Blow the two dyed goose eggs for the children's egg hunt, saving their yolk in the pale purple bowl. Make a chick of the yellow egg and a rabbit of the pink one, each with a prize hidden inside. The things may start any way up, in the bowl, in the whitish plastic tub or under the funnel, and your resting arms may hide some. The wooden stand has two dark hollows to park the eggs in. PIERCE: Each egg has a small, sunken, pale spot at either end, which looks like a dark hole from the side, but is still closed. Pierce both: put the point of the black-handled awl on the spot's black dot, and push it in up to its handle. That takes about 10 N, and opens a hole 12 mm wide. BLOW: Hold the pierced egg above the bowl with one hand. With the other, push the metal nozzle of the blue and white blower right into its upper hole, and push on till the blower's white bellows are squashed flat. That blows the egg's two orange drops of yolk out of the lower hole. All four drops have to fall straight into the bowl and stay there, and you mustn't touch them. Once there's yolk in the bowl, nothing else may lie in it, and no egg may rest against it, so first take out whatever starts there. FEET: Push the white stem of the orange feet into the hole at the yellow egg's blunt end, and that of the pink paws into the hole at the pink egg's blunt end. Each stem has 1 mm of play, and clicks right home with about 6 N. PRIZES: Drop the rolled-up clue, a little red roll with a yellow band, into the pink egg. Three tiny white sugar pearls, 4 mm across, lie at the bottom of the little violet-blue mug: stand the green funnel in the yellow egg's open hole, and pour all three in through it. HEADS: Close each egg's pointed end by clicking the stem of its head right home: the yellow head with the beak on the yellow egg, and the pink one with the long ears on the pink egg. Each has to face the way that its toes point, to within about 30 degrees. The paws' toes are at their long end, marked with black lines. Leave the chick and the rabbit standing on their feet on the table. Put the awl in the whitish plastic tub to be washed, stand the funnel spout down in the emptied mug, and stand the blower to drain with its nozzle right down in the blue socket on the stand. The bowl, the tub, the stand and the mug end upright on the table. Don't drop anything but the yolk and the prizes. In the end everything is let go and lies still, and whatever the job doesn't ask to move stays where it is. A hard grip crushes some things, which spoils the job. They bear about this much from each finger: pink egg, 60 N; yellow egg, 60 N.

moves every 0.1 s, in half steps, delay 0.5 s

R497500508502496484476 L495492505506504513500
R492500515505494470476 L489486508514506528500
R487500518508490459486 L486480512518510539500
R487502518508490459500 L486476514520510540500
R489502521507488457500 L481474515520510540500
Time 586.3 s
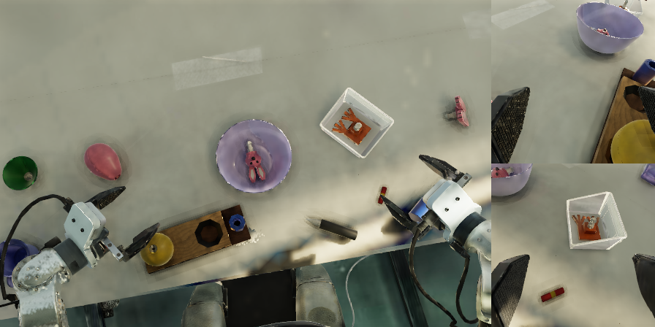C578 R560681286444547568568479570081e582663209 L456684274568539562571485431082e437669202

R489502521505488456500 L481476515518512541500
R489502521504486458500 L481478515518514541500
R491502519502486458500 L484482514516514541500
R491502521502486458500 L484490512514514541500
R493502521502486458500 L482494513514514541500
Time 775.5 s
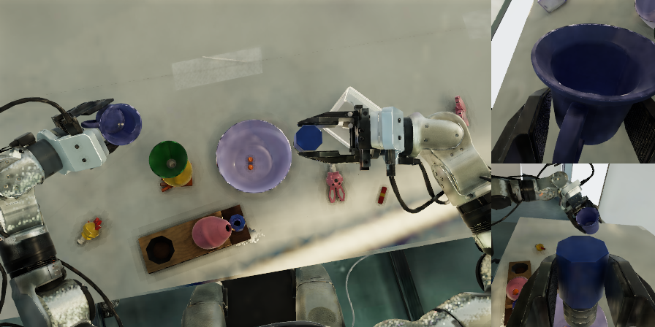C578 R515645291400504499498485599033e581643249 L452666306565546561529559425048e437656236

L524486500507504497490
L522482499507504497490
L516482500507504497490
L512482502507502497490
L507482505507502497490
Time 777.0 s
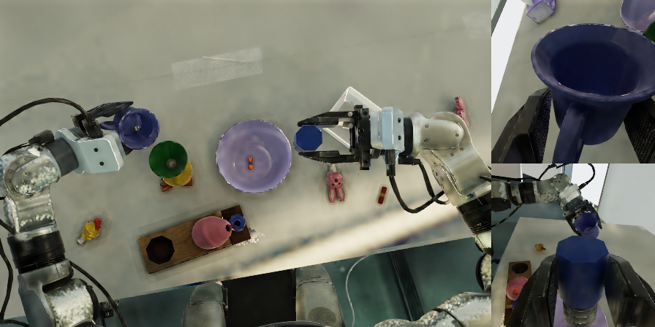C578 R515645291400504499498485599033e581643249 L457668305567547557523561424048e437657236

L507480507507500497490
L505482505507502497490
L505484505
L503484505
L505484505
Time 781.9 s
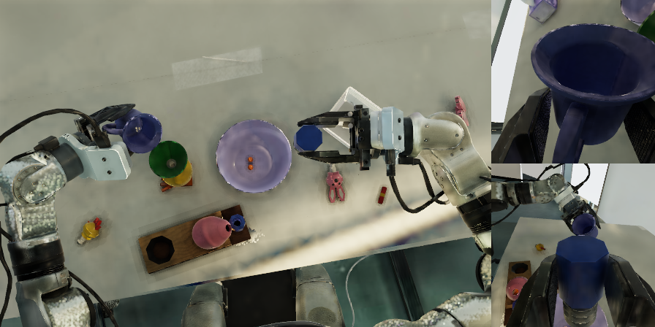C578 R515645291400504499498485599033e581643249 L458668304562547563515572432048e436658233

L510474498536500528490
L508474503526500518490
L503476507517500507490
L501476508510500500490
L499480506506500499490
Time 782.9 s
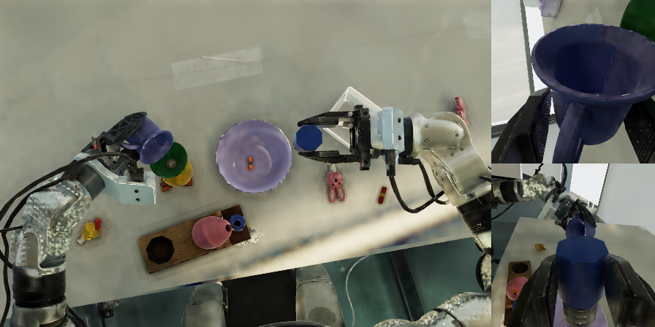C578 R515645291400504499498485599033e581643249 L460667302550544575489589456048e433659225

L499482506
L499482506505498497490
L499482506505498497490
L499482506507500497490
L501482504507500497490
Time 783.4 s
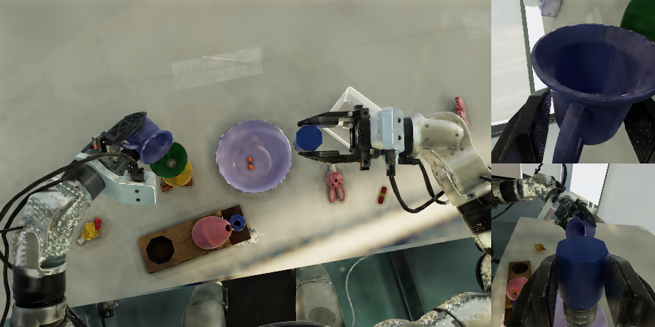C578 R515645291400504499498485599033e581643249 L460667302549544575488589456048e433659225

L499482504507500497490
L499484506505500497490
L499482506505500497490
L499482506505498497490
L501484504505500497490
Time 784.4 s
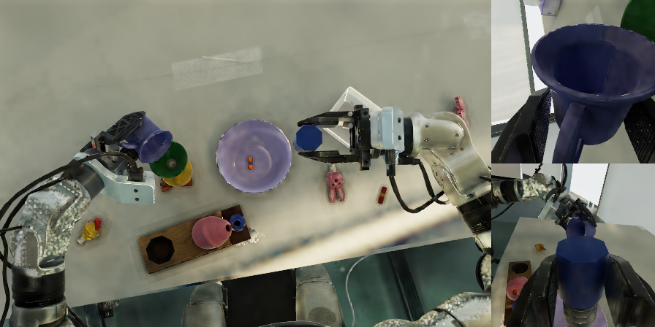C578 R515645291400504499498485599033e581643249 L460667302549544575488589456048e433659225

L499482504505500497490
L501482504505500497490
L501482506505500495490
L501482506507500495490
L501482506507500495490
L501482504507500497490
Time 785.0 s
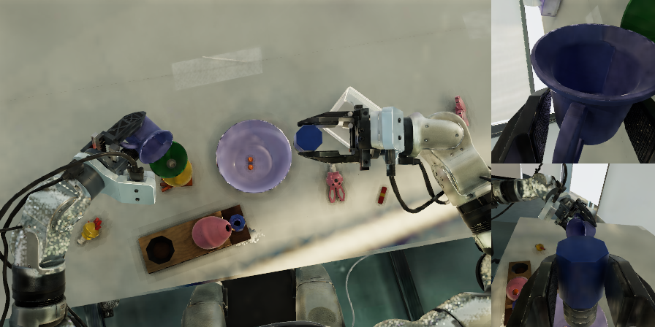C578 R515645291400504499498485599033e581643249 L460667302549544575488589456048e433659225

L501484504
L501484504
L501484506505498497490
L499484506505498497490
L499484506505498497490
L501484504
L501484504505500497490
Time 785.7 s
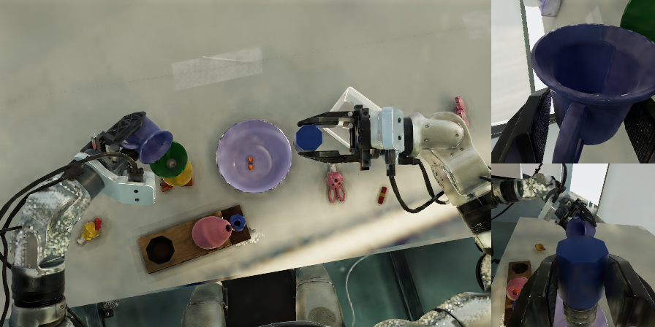C578 R515645291400504499498485599033e581643249 L460667302549544575488589456048e433659225

L501484504505500497490
L499484504505500497490
L499484504505500497490
L499484504505500497490
L499484506505500497490
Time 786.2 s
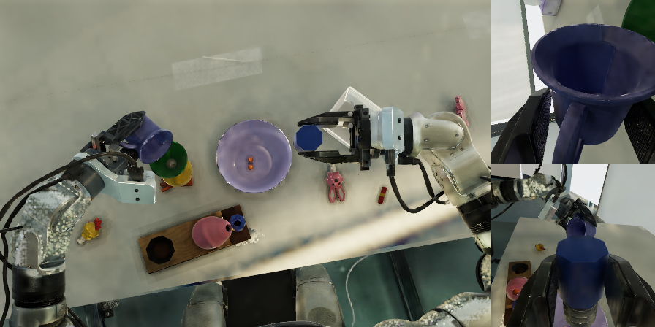C578 R515645291400504499498485599033e581643249 L460667302549544576488589456048e433659225

L499484506505500497490
L501486504
L501486504
L501486504
L501486504
L502486502
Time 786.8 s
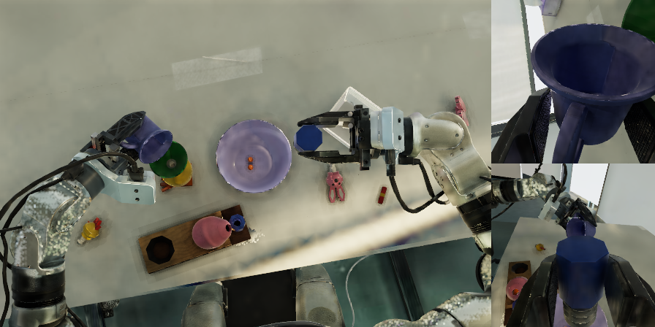C578 R515645291400504499498485599033e581643249 L460666302549543576488589456048e433659225

L502486502
L502488502
L502490502
L502490502
L502490502
L502490502
L502492502
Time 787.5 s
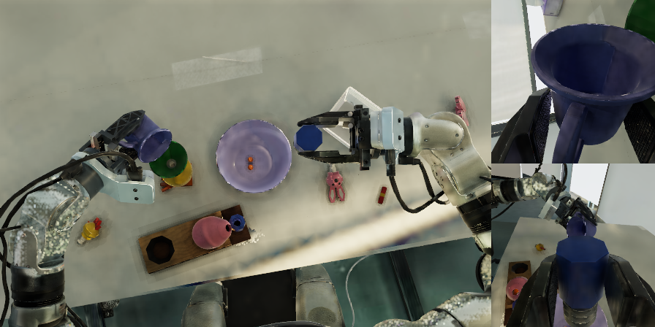C578 R515645291400504499498485599033e581643249 L460666302549543576489590457048e433659225

L502496502
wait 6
L502498498509500507490
L505496495518500517490
L505496493521500523490
L503492494519498523490
L501490496517498519490
L499492496515498519490
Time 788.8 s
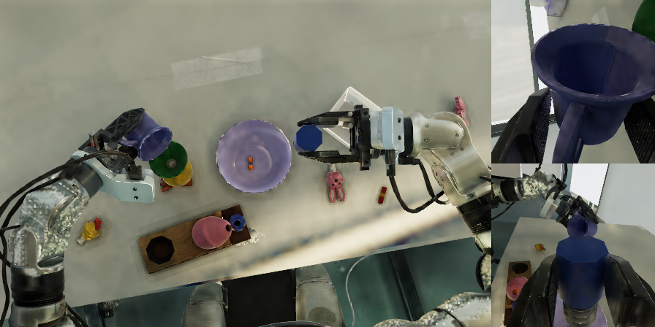C578 R515645291400504499498485599033e581643249 L460664303550540577490591459048e433659225

L498494498515498519490
L498494498515498519490
L501494496515498519490
L499494496515498521490
L501494494519498523490
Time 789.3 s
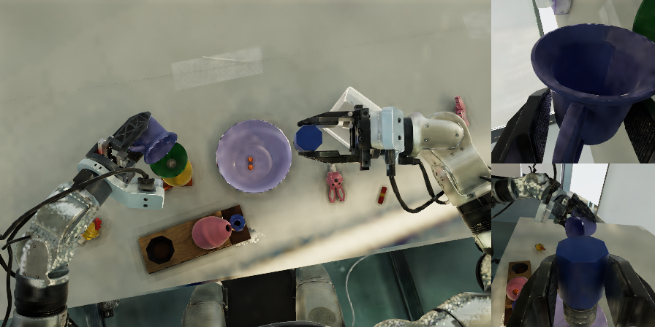C578 R515645291400504499498485599033e581643249 L462663301545536582477593472048e432660222

L501494494521498523490
L503492492522498526490
L503490494522498526490
L503492492522498526490
L503492492524498528490
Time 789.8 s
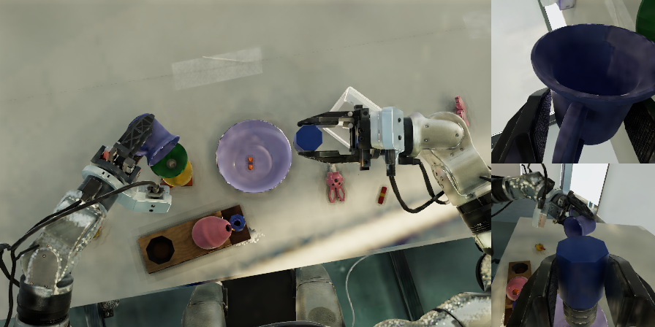C578 R515645291400504499498485599033e581643249 L463661300541531586466592483048e432660220

L505494493524498528490
L505492493524498526490
L505494491524498526490
L507496491524500526490
L507496491524500528490
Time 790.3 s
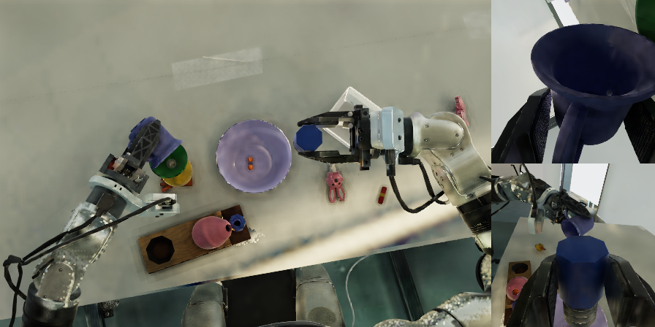C578 R515645291400504499498485599033e581643249 L465659299536523590450587498048e432661217

L507498491522498528490
L510500489522498526490e510520485
L510500489524500526490e512522486
L510502489524500528490
L508500489524498530490
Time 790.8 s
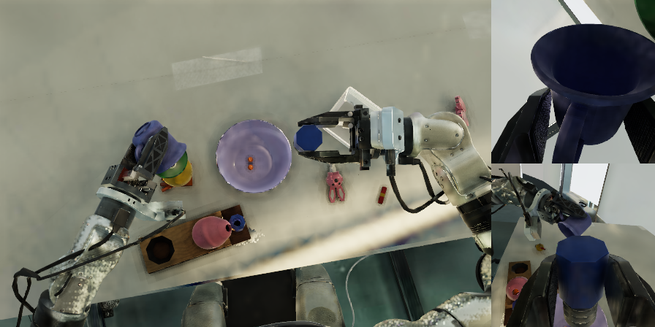C578 R515645291400504499498485599033e581643249 L466657297533513593436576513048e433663214

L510500487524498528490
L512500488524498526490
L509502491515498519490
L505502495509500509490
L503504496
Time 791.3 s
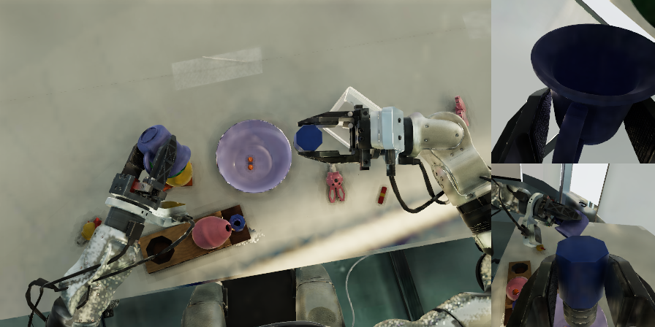C578 R515645291400504499498485599033e581643249 L468657295532502595423560524048e434666212

L501504496
L500506498
L500506498
L500506498
L500506498
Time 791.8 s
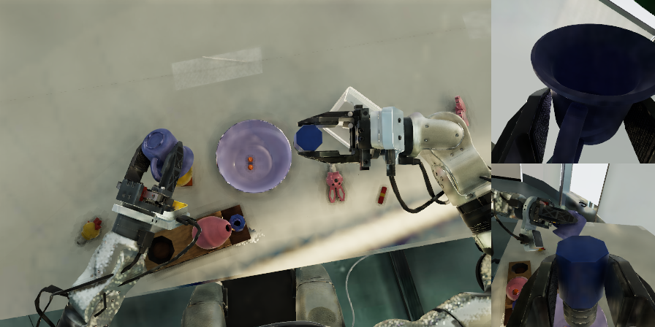C578 R515645291400504499498485599033e581643249 L470656294532495595418548530048e436668210

L500506498
L500506498
L500506498
L500504498
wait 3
L495498503487500490490
L491496509477500478490
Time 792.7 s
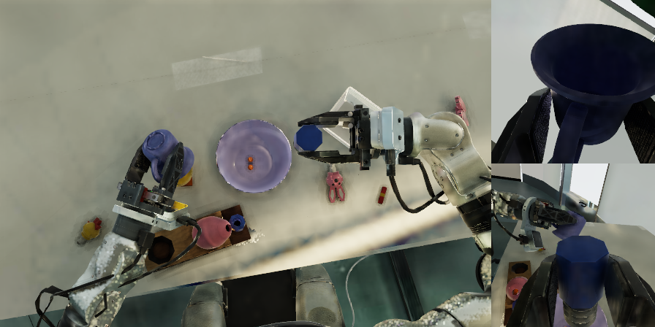C578 R515645291400504499498485599033e581643249 L470657294531496595417548530048e436668210

L488494512468502469490
L486496514467502465490
L484498514467502465490
L484500514467500465490
L482502513467500465490
L482502513467502465490
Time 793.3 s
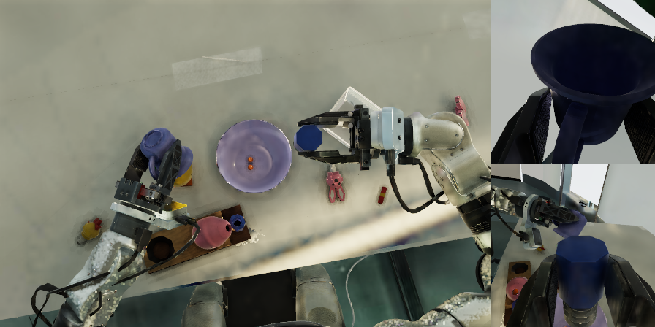C578 R515645291400504499498485599033e581643249 L469656295531502595422557524048e434666212

L482504513467502465490
L481504515467500465490
L481504515467500465490
L483506516467500467490
L483506516467500465490
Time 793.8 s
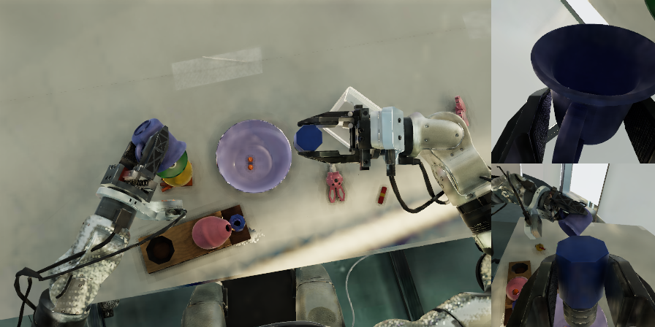C578 R515645291400504499498485599033e581643249 L465656298534517593439579508048e432662216

L481506515467500465490
L479508515467500465490
L479506517469502465490
L479506517469502463490
L479506517469502463490
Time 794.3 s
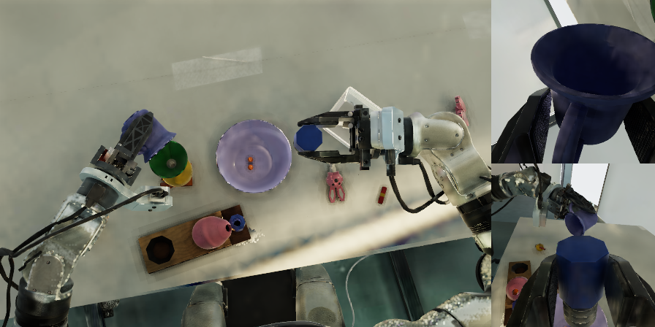C578 R515645291400504499498485599033e581643249 L462658302539530587460591487048e432659221

L478504513469500465490
L476498509471500467490
L469486491478500472490
L461472476484500475490
L457460461491496480490
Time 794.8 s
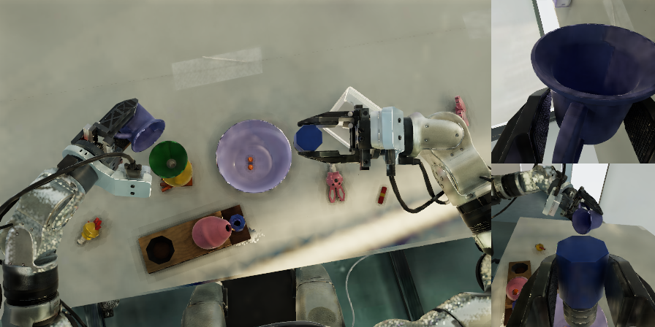C578 R515645291400504499498485599033e581643249 L457660306547540579483592464048e432656227

L454448457496490483490
L467454467497482481490
L478458483495478479490
L486468496494472475490
L485472504494468473490
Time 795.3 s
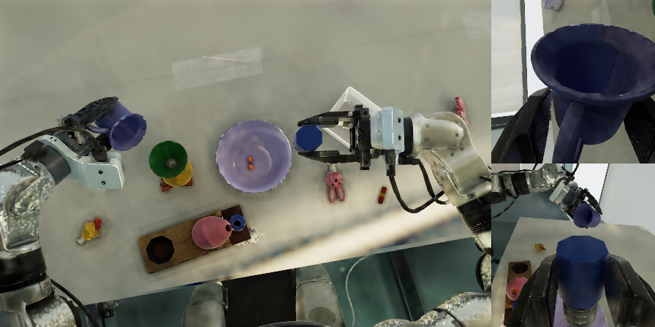C578 R515645291400504499498485599033e581643249 L449660303553546572499585447048e432653229

L487476506494466473490
L485476506496464473490
L485478506496464471490
L485480506496464471490
L485480508498464471490
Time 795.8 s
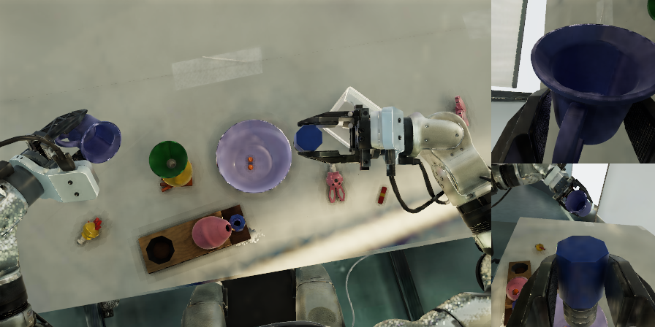C578 R515645291400504499498485599033e581643249 L443657299545546577520578441048e429651222

L483486505498464471490
L485496508499464469490
L486508510501464470490
L487524516501464470490
L489538519503464470490
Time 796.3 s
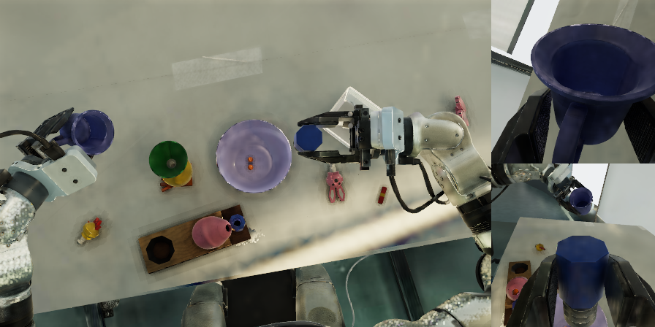C578 R515645291400504499498485599033e581643249 L441656300532544584550568446048e429651218

L491548521503466470490
L493554521503466470490
L490556523504466472490
L493558521504468472490
L489558521506468473490
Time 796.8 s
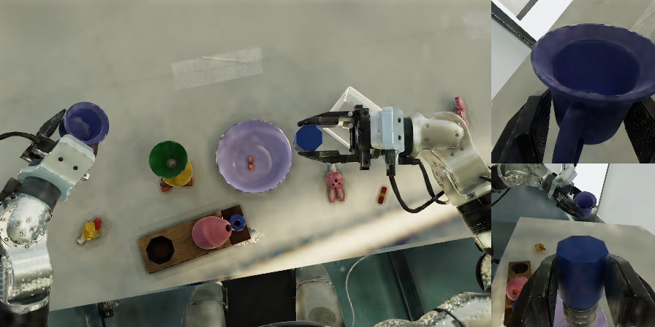C578 R515645291400504499498485599033e581643249 L439661302517540590576552462048e431657218

L486558522508466473490
L487534516506478485490
L490528515508482487490
L492528515508482487490
L496530516508482485490
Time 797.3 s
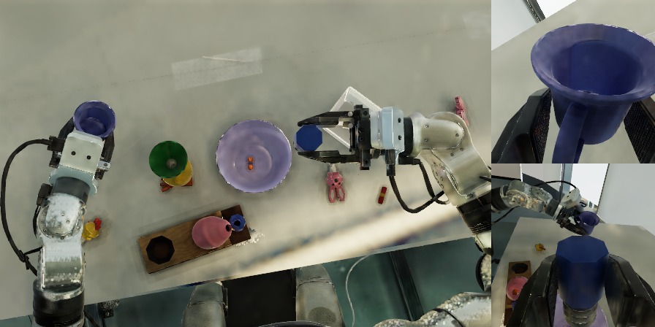C578 R515645291400504499498485599033e581643249 L439676306504537593594531484048e437669220

L492516511507488491490
L494508511507490493490
L496506512507490493490
L498510510507492493490
L498504510509494495490
